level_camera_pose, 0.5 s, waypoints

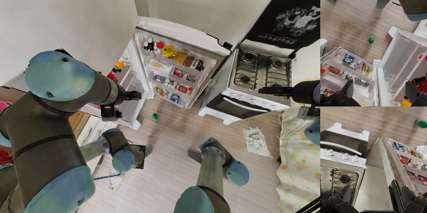R 475 440 211, 4 89 46, -99 -2 11, 87. L -167 425 185, -1 96 29, -100 0 -2, 88. Camera 850, -4 95 32, 100 4 0
R619610303504589546401498511087 L458606296499596529400500498088

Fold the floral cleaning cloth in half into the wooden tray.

L429604259500600500417499444088
